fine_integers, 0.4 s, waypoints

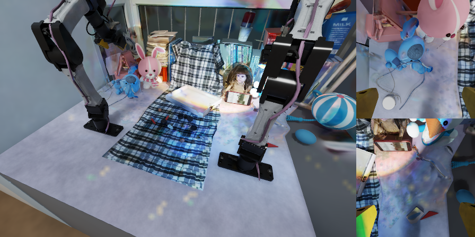R 273 -383 304, 47 1 -88, 1 -100 0, 94. L 283 387 310, 51 0 -86, 0 -100 0, 94. Camera -417 -215 532, 73 26 -63, 33 -94 -1
27299,-38258,30365,-30474,-221,-7537,9440,28260,38717,30985,-30304,54,-8244,9440

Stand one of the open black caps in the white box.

27238,-35097,28365,-30425,-3312,-7031,8634,28260,38717,30985,-30304,54,-8244,9440
